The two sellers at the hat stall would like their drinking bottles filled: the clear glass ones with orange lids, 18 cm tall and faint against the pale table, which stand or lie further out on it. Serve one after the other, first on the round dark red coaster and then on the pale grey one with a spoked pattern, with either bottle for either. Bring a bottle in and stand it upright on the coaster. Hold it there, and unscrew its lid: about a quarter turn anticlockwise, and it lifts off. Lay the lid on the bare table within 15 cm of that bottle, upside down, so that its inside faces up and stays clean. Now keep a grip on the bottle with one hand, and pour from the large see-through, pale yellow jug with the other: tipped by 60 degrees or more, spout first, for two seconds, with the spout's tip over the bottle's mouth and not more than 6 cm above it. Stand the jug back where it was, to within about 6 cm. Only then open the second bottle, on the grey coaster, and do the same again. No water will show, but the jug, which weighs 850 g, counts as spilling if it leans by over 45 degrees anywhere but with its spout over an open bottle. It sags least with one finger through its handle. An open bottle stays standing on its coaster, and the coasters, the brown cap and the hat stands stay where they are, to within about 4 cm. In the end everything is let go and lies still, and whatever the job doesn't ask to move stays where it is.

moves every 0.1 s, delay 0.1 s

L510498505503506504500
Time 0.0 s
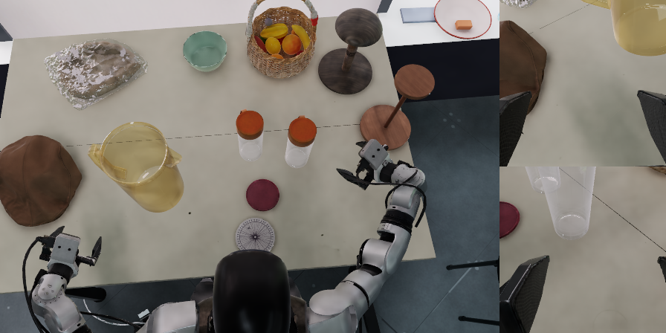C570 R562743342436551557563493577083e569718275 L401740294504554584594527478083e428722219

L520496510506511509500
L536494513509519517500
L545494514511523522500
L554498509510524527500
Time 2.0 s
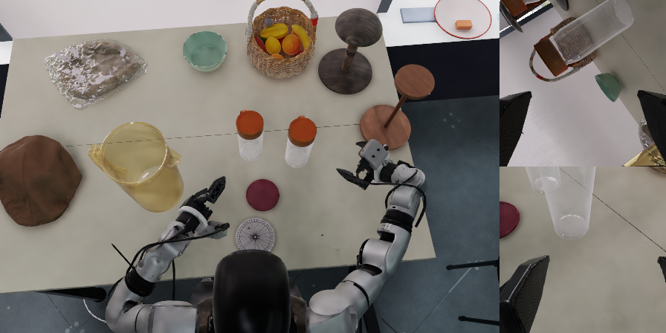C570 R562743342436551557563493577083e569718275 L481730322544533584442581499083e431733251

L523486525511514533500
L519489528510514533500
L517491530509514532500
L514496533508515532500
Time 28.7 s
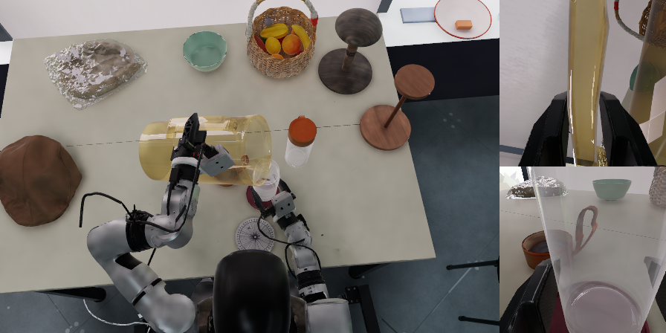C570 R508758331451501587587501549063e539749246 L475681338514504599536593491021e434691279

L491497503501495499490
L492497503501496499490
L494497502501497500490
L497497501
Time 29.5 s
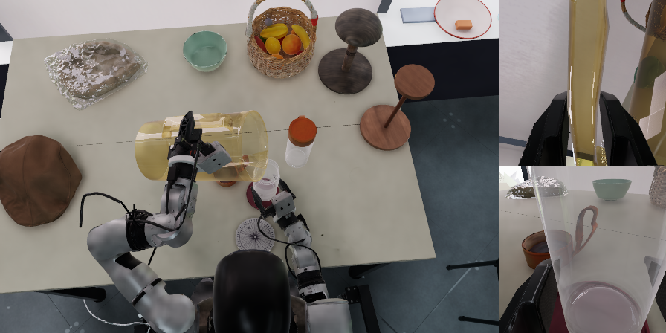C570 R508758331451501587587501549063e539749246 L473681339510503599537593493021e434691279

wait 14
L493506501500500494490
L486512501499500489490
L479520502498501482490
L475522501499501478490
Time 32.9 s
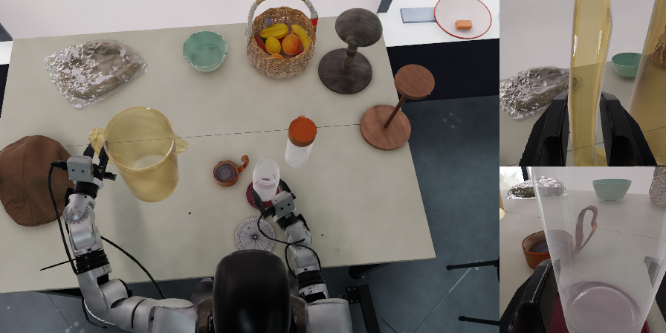C570 R508758331451501587587501549063e539749246 L411720344510505599599506489021e425723256

L487521499503504494490
L496518498504504496490
L504509498505505498490
L507503498504506499490
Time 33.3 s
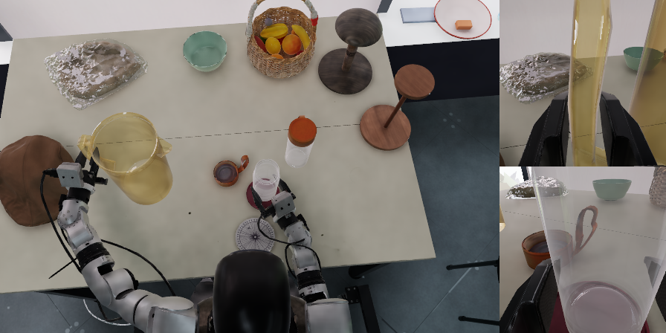C570 R508758331451501587587501549063e539749246 L403729344508504600600500492021e428724260

L508506497502505499490
L509509497500505499490
L510507498500505499490
L510506498499506498490
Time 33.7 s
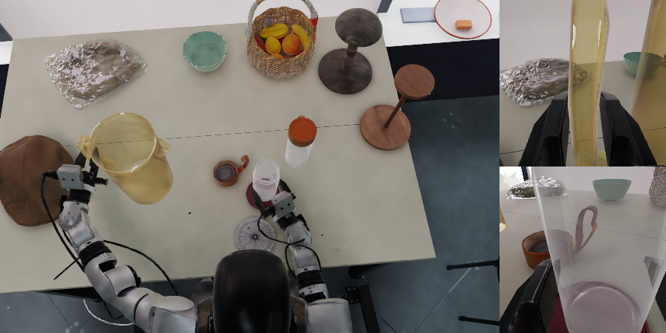C570 R508758331451501587587501549063e539749246 L403730344508500600600500492021e429724262

L510505498499506498490
L510505497499506498490
L510505497499506499490
L510505497499506499490
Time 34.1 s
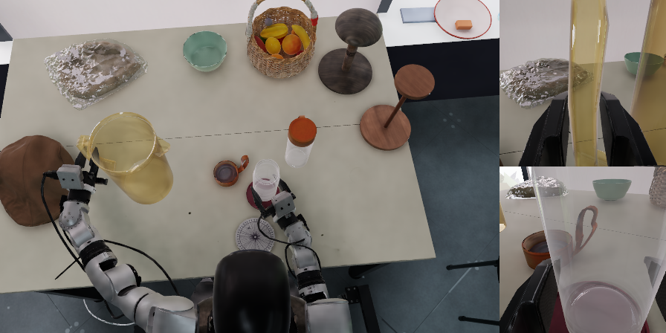C570 R508758331451501587587501549063e539749246 L403730344508500600600500492021e429724262

L509506497498505499490
L507506497498504498490
L504505498498503499490
L502504499
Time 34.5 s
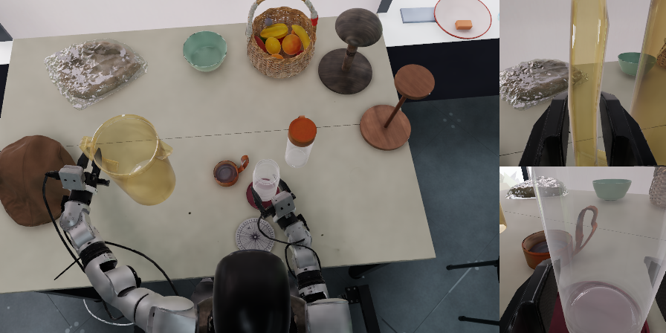C570 R508758331451501587587501549063e539749246 L405730344512499599599500488021e429725262

L500503499
hold
hold
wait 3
R500499500500500500520 L499501500500499500514
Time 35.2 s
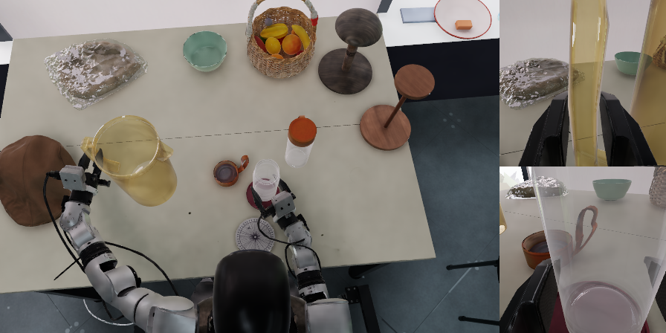C570 R508758331451501587587501549063e539749246 L405731344513500599599499487021e429725262

R500499500500500500520 L499501500500499500512
R500500500500500500517 L499501500500499500510
L498495502
L498495502
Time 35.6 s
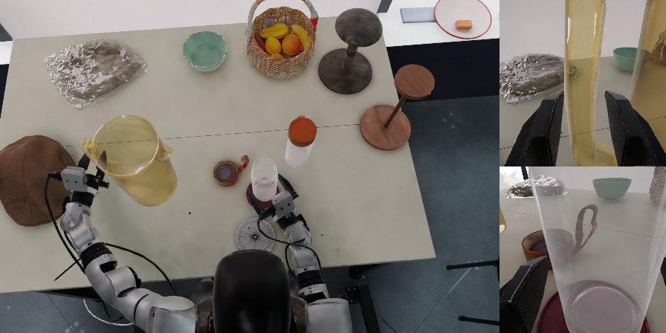C570 R508759331451501587587501549082e539749246 L406732343514502599599499486032e429725262

L499496501
L498497500
R502499495 L498498495
R505499490 L498499491
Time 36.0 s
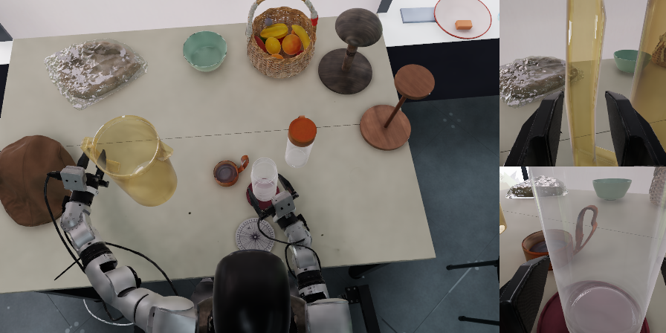C570 R508759331451501587587501549082e539749246 L406732343513501599599499487032e428725261

R510495480 L498499485
R514493474 L496495481
R517487469 L495493474
R519481468 L495492469
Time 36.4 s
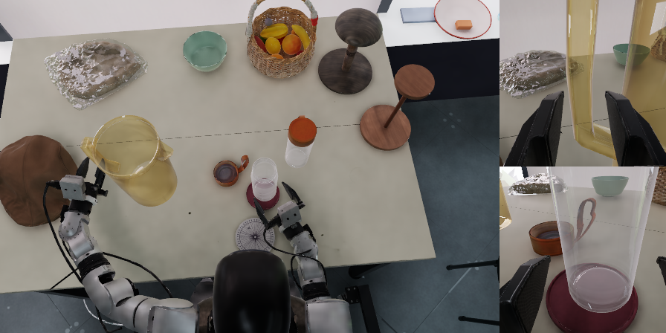C570 R513758323451502587587501549082e542749238 L405734337513503599599500487032e427727254

R535479483503503502500 L496491470
R551478500504508502500 L496489475503500499500
R555485525503510501500 L496489486
R551492541501510500500 L497492494
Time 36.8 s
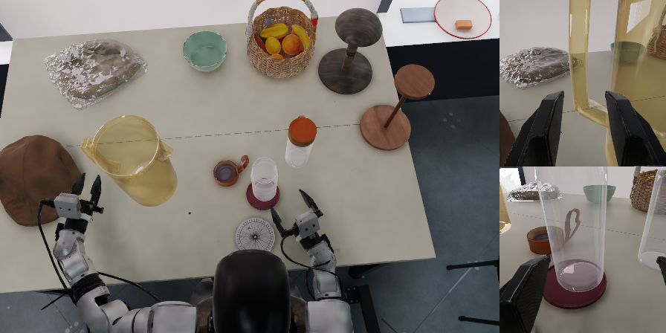C570 R524752319455499589589499545082e546747233 L404733327513502599599500487032e426728244

R538502548499513500500 L498495498
R529511545497517500500 L497497498
R518513534496515501500 L497498498
R510512525495510501500 L497498498
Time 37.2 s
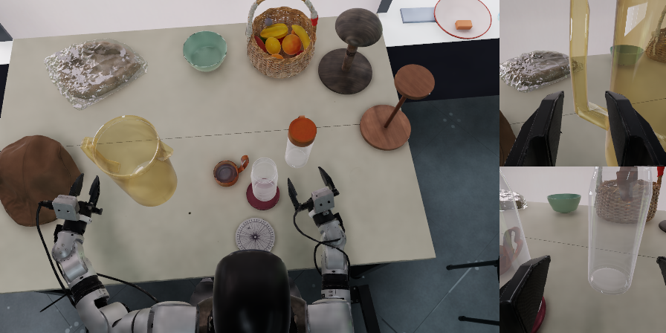C570 R535750335468497595595500532082e548748245 L404731327513500599599500487032e426728243

R506508513496505501500 L497499499
R505505506498503500500
R504503501
R503500501
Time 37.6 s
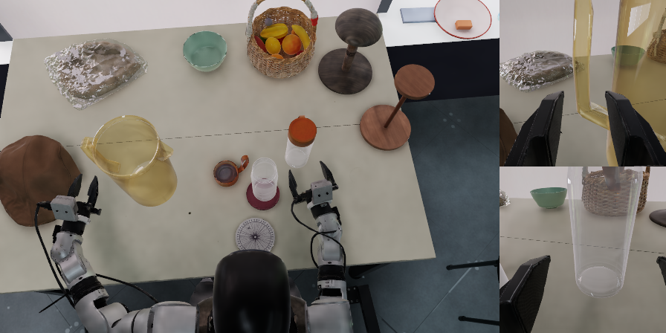C570 R536753340473501596596501527082e546748249 L403731326513501599599499487032e426727243

R502498501
R503499501
R502499501
hold
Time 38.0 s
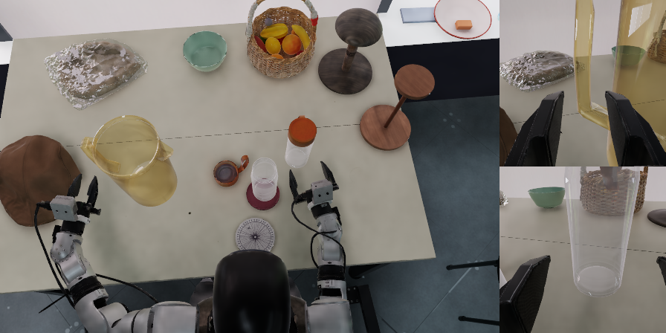C570 R537753340474501597597501526082e546748249 L403731326513500599599499487032e426727243

hold
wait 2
R497505510
R494510520
R493514526
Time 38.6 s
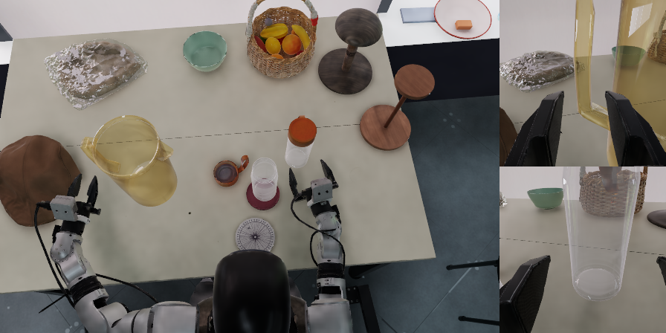C570 R536753342474500597597501526082e546748252 L403731326513500599599499487032e425727243

R494517525
R495515523
R495513522
R496509519
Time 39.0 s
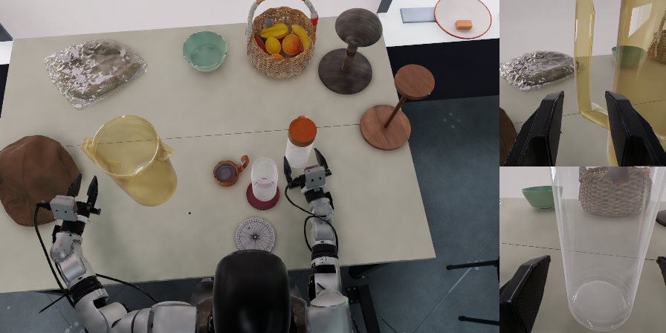C570 R533757352474500597597501526082e543745263 L403731326513500599599499487032e425727243

R497508516
R499505508499500500460
R500504502499500500460
R500500500500500500460
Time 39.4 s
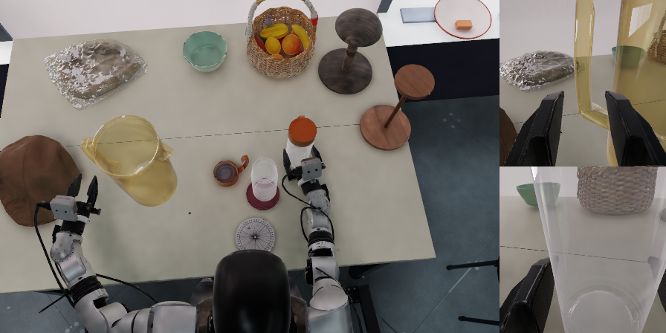C570 R532759357474501597597502526067e542741270 L403731326513500599599499487032e425727243

R500499500500500500460
R500500500500500500460
R500499500500500500460
R500496500 L500497492498501505500
